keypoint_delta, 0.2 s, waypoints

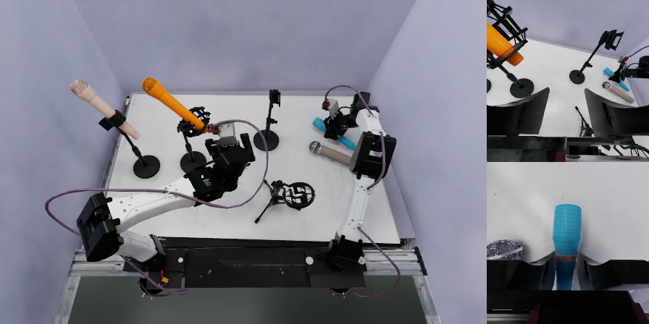R 383 947 702, -49 77 41, 63 -1 77, 37. L -24 697 469, 4 22 97, 97 -25 1, 74. Camera 966, 0 87 50, 100 0 0

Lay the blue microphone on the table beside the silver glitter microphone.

R500507496523502522476504466 L481460491466480514466502485
